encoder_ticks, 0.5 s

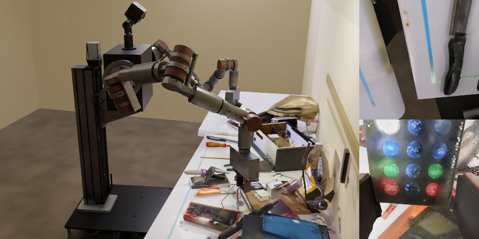R joints 21 40 -52 -69 120 61 -9, 628 -564 117, 3 1 -100, 45 -89 1, 44. L joints -135 -90 130 -95 -36 126 -50, 594 194 142, -1 -1 -100, -29 -96 1, 72. Torso joints 465. Base. Camera 530 -1906 869, -10 93 -34, 99 11 0
2288,2505,1454,1261,3409,2742,1945,44,510,1022,3523,963,1635,3480,1481,72,465,0,0,2048

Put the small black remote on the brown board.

2258,2518,1460,1284,3420,2730,1948,0,510,1022,3523,963,1635,3480,1481,72,465,0,0,2048
